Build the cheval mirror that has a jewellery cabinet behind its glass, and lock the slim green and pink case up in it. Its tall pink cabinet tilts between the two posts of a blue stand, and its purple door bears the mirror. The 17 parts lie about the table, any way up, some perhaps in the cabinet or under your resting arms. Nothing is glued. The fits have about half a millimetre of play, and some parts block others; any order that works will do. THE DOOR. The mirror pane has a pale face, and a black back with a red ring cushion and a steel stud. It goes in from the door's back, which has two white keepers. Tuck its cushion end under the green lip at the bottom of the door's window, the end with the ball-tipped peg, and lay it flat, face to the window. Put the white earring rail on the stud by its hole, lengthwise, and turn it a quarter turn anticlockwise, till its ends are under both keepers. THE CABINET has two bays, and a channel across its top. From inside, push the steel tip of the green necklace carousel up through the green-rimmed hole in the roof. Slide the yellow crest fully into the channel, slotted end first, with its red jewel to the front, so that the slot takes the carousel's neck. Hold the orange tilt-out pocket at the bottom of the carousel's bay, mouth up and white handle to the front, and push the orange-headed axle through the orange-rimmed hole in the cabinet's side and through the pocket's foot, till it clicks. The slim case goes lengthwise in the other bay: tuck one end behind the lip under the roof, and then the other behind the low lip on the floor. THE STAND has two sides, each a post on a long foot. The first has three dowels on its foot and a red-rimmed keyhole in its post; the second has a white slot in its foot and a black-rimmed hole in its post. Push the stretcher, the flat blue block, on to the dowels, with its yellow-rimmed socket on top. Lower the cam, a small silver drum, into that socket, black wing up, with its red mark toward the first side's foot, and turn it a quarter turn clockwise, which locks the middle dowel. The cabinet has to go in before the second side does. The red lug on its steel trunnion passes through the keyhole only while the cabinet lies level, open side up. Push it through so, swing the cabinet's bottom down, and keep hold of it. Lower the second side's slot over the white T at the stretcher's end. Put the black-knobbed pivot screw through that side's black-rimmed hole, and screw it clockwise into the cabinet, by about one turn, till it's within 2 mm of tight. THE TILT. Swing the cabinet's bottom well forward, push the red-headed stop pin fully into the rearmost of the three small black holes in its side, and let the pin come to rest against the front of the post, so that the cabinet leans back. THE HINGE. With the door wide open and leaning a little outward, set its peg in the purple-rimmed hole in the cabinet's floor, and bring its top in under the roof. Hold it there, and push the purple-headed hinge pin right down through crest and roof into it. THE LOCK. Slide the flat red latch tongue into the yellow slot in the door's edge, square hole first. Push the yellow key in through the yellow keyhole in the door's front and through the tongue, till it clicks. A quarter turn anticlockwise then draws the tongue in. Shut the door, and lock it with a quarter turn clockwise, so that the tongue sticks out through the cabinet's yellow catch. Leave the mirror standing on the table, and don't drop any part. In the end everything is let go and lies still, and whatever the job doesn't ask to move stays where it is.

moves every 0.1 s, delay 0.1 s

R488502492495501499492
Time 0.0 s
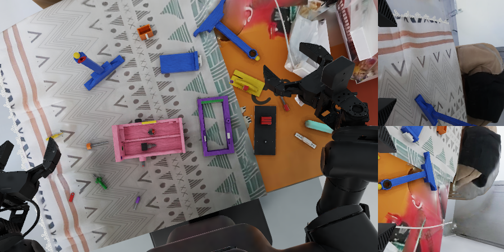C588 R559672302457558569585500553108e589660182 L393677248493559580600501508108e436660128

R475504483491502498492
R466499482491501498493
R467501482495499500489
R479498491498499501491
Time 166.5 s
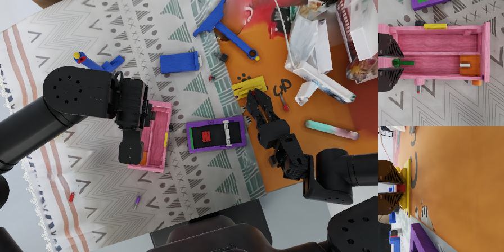C588 R550699279475550583404500471013e629609231 L467686261499600502401499513016e403613224

R500500501500500500487
R500500500500500500487
R500491500
R500482501
R500477502
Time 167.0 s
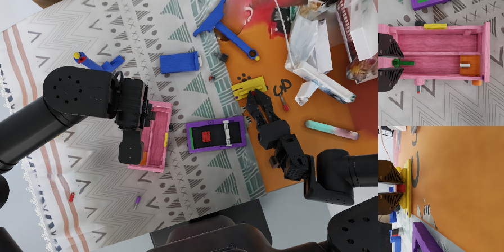C588 R550696278475550583404500471014e630606230 L467686261499600502401499513016e403613224

R500476502
R500485502
R501494502
hold
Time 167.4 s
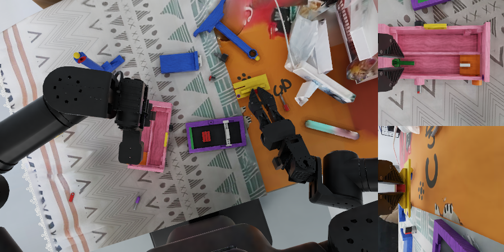C588 R550691279475550583404500471014e632602228 L467686261499600502401499513016e402613223

hold
L497491499507500499500
L494483498515500498500
L496484496517501497505
L497490494517501497505
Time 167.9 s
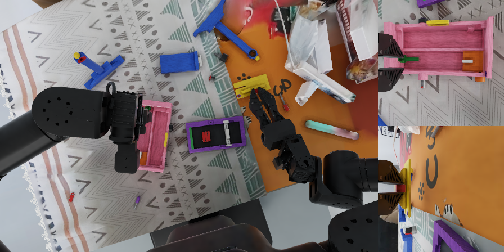C588 R550691279475550583404500471014e632601228 L465682261500598519401498512017e396613217

L497496493517501497505
L497498493517501496500
L497502493516501496500
L496505492516501497500
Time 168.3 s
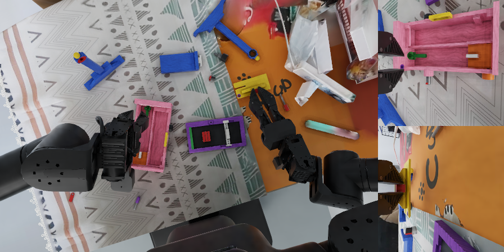C588 R550690279475550583404500471014e632601228 L462681261504590544401499512022e387616204

L496509491516500497500
L496513490515500497500
L499511490508501498500
L501510491503501499500
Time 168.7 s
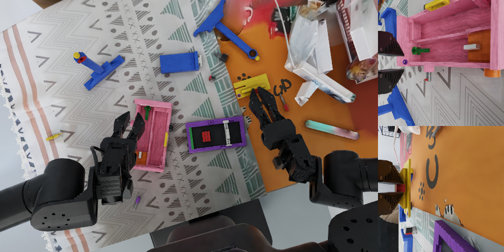C588 R550690279475550583404500471014e632601228 L460685258507579561401499513022e382620191

L499508498505500499500
L499510496504500499500
L500510495503500499500
L500508497503500499500
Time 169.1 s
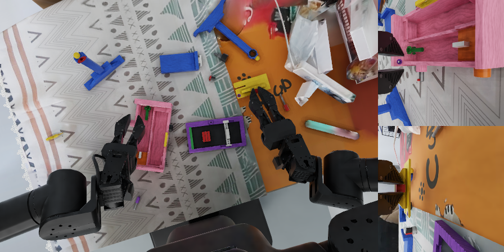C588 R550690279475550583404500471014e632601228 L460687259508574567401499512022e381622186

L499508496503500499500
L499507497504500499500
L500507496
L500504497
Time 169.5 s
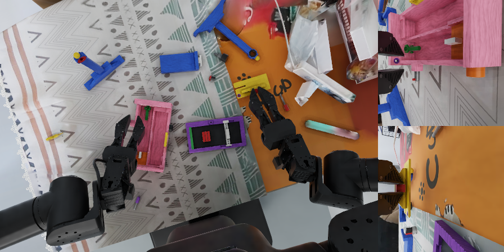C588 R550690279475550583404500471014e632601228 L459690258508570571401499512022e381623183

hold
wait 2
L501506507
L502511512
L501512513
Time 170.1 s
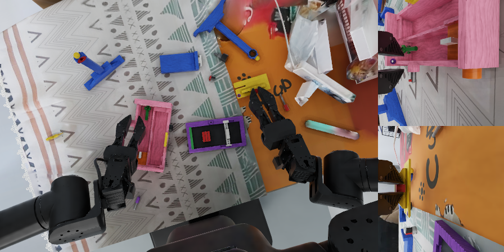C588 R550690279475550583404500471014e632601228 L460692260509570571401500512022e382624183

L501508507
L501506505
L502507505
L501507506
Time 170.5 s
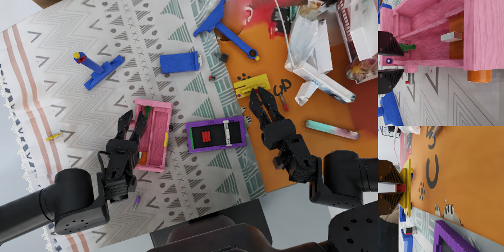C588 R550690279475550583404500471014e632601228 L460695263508570571401500512022e383626186

L501506504
L501505504
L501505504
L501505504
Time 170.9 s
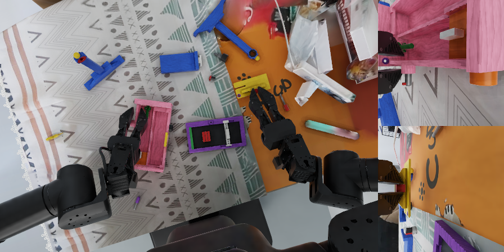C588 R550690279475550583404500471014e632601228 L460697265508570571401500512022e384627187

L501505503
L501504501
hold
L501501500500500499478
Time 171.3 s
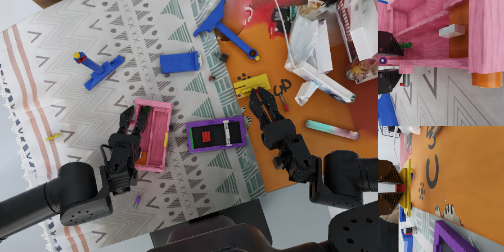C588 R550690279475550583404500471014e632601228 L460698266508570571401499512022e384627188

L501501500500500499478
L499501500500500500485
L500501499500500500493
L500501499500500500493
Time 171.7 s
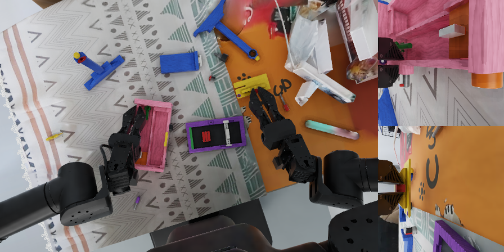C588 R550690279475550583404500471014e632601228 L460698266509570571401500512007e384627187

L500501499500500500493
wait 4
R492494499493502499490
R485488498485504498490
R477480500484503500490
R477481502485503500490
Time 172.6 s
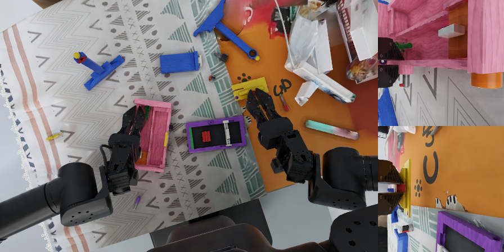C588 R546689277480566573403498476014e632598228 L460698266509570571401500512007e384627187

R478484503485503499490
R477485503485503499490
R475485504486503499490
R475487504486503499490
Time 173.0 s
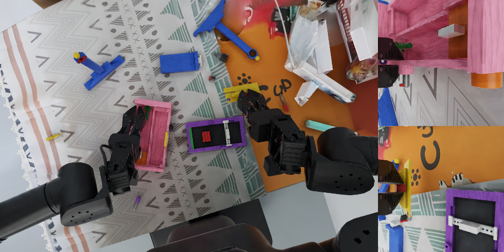C588 R539685275487583554401495484014e630599234 L460698266509570571401500512007e384627187

R476490504485503499490
R478491504485503499490
R478492504485504499490
R478494504484504498490
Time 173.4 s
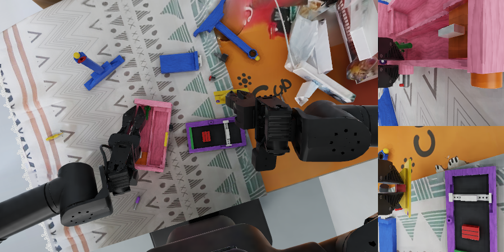C588 R531683274492594532401495491014e622603245 L460698266509570571401500512007e384627187

R478495503484503498490
R479496503484504499490
R479498502484504499490e474514522
R479499501484504498490e472515521
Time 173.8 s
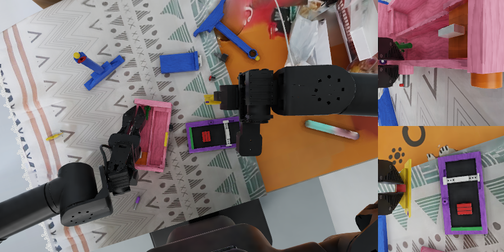C588 R523681274496600508400496498014e612608255 L460698266509570571401500512007e384627187

R479501498482504498490
R480501499482504498490
R480502501483504498490
R480503500483504498490
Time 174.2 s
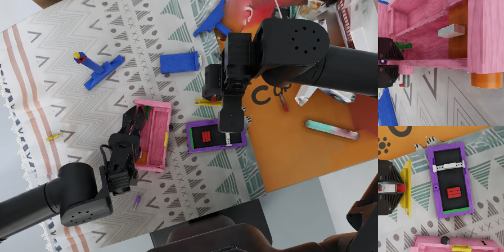C588 R516682273499598482400500505014e601613263 L460698266509570571401500512007e384627187

R480505499483504498490
R480506498483504498490e469501515
R481511498483504498490e469500514
R485513501486503498490
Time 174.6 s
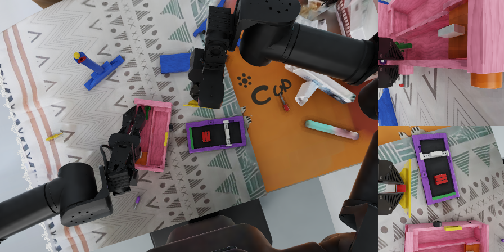C588 R508684272499591458401504511014e590615268 L460698266509570571401500512007e384627187

R489512499490502498490
R493511498494501498490
R496511498e490495505
R498511498e493492505
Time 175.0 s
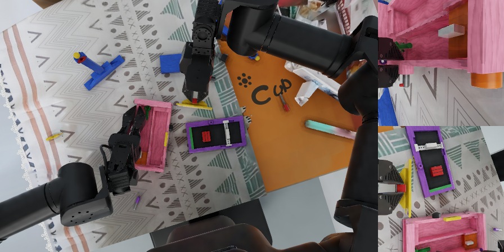C588 R504688272499586449401506513014e583617270 L460698266509570571401500512007e384627187

R500508500
R498507499
R497507499499500500490
R498508499
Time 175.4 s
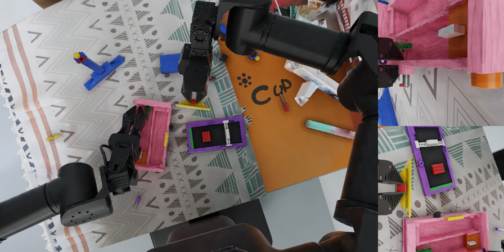C588 R503690272499586449401507513014e581615272 L460698266509570571401500512007e384627187

R499508498e494493504
R499505498e495491504
R502501501
hold
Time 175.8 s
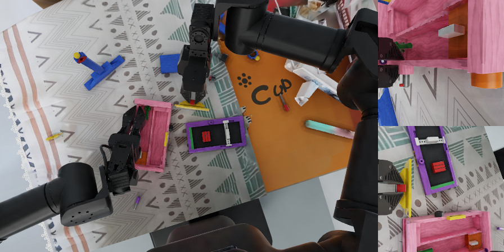C588 R503692272499586449401507513014e580614272 L460698266509570571401500512007e384627187

hold
hold
R497501500
R494502500
R495501500500499500490
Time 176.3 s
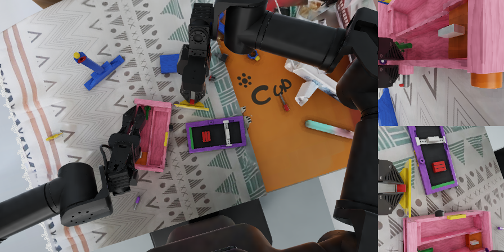C588 R502692272499586449401507513014e579614273 L460698266509570571401500512007e384627187

R498501500
Re498495502
Re499495502
hold
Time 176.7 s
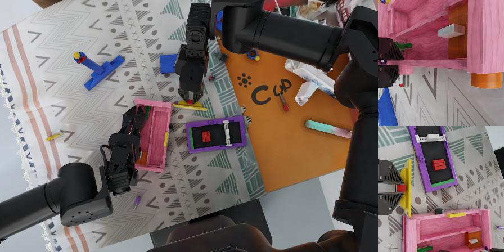C588 R502692272499586449401507513014e578613273 L460698266509570571401500512007e384627187

hold
hold
R499500500
R498500500501499501490
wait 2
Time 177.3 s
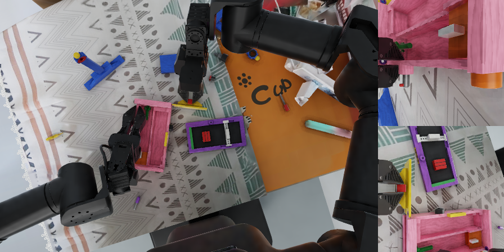C588 R501692272499586449401506512014e577613273 L460698266509570571401500512007e384627187

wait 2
R498500500
R496500500499501500490
R496498501
R497497501
R496499500500500501490e497493502
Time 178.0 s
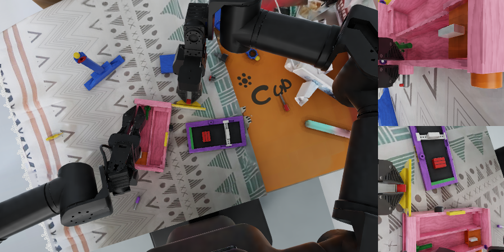C588 R500692272499586449401506512014e576612273 L460698266509570571401500512007e384627187

R495500501501500503490e498493502
R496501500501500503490
R496502500500500503490
R497502500500500503490
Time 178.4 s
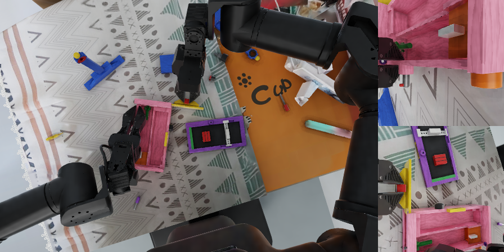C588 R499693273496586450401502512014e576611274 L460698266509570571401500512007e384627187

R497503500500500503490
R499502499
hold
hold
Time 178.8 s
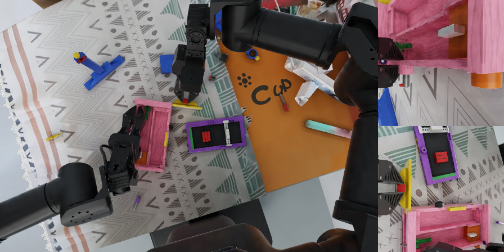C588 R498693273494586450401500512014e576612274 L460698266509570571401500512007e384627187

hold
R491501500
R482501501
R476501502
R476500502
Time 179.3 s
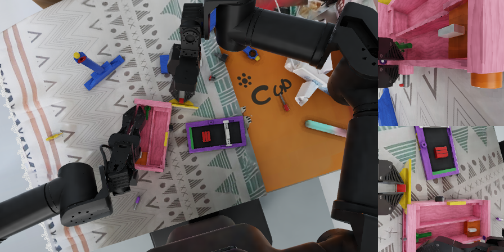C588 R492693274494586450401500512014e571612274 L460698266509570571401500512007e384627187

R477500502
R477501502
R477501502
R478500502
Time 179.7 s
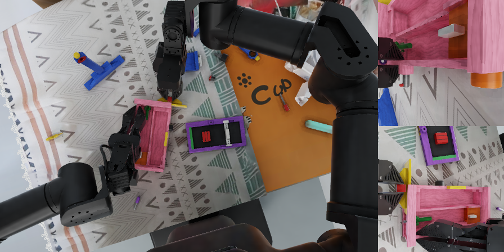C588 R483693275494586450401500512014e563614275 L460698266509570571401500512007e384627187

R485500501
R488500501
R489500501
R489500501
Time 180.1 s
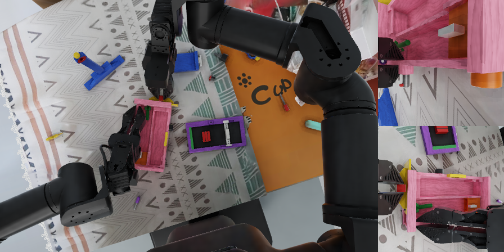C588 R478693275494586450401500512014e557614274 L460698266509570571401500512007e384627187

R491500500
R492500500500501501490
R492500500
R492500500
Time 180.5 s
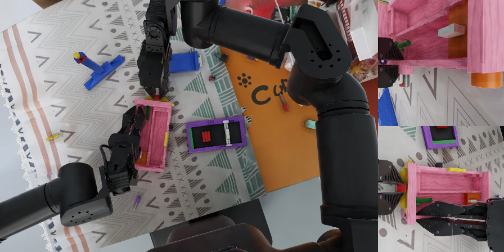C588 R475693276493586450401499512014e554614274 L460698266509570571401500512007e384627187

R491500500e489496500
R494500500e492495500
R497500500
R497500500
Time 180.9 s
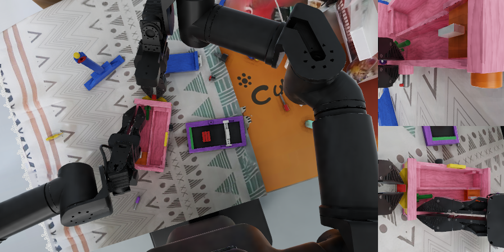C588 R474693276493586450401500513014e552614274 L460698266509570571401500512007e384627187

R497500500
R497500500
R497500500
R497500500
R497500500
R497500500
R497500500
R497500500
R497500500
R497500500
R499500500
R500500500
R500500500500500500514
R500500500500500500509
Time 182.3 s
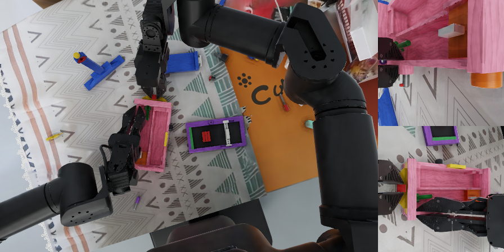C588 R474693276493586450401499513014e552613274 L460698266509570571401500512007e384627187

R500500500500500500507
hold
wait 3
R501492504
R501484509
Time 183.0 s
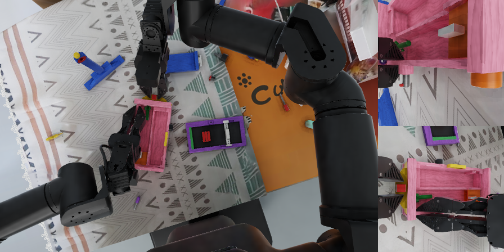C588 R474693276493586450401499512021e552613274 L460698266509570571401500512007e384627187

R501474517
R502467521
R500478515
R499492507
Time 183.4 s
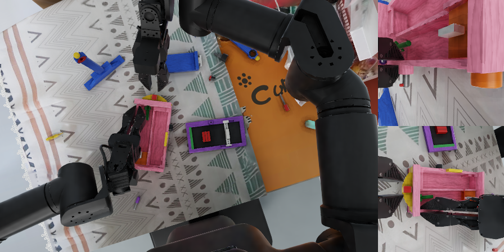C588 R475682282493586450401499512021e553610275 L460698266509570571401500512007e384627187

hold
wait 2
R514501497501505498500
R529502493502510497500
R538501493503511496500
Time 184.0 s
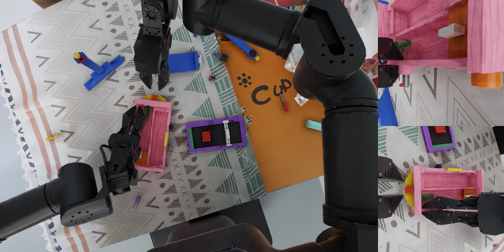C588 R480683281491587452402501520021e560607276 L460698266509570571401500512007e384627187

R538501492502511496500
R537501492502511496500
R536502492503511496500
R535502492503511496500
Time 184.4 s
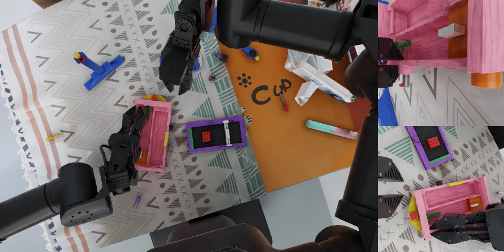C588 R494684277488589456407505536021e581602274 L460698266509570571401500512007e384627187

R536502491503511496500
R536502492503511497500
R536501492502511497505e540500481
R536502492502512496505e538501479
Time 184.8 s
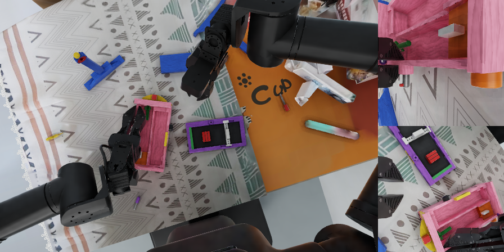C588 R509685274486591462414508551023e597600268 L460698266509570571401500512007e384627187

R534502491502512497500
R534501491503511497500
R536502492503512496500
R535501492502512497500
